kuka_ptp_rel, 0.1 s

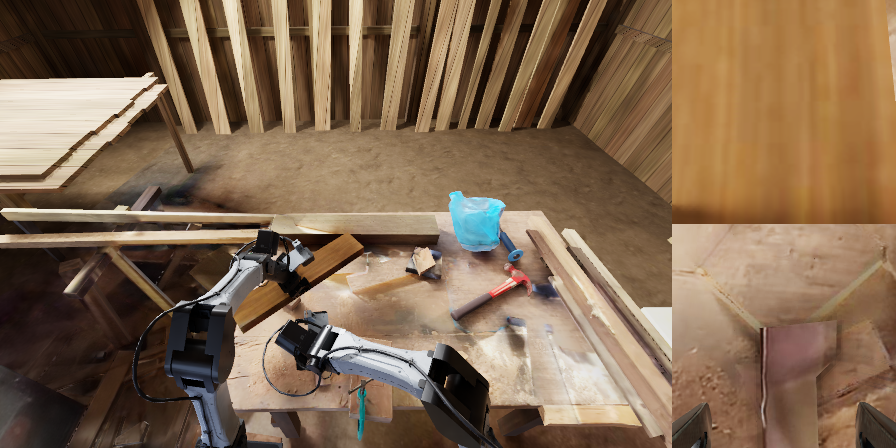R joints 66 115 89 -47 19 52, 235 103 90, 42 11 -90, 19 -98 -3, 67. L joints -4 107 80 -34 25 40, 445 178 127, 41 -45 -79, -76 -65 -2, 85. Camera -81 28 899, 70 5 -71, 6 -100 -1

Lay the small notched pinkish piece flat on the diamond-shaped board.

R: PTP_REL {A1 0.05, A2 0.11, A3 0.12, A4 -0.20, A5 -0.01, A6 0.18}
R: GRIP(66.0)
L: PTP_REL {A1 0.04, A2 -0.07, A3 -0.08, A4 0.04, A5 0.00, A6 0.03}
L: GRIP(43.1)
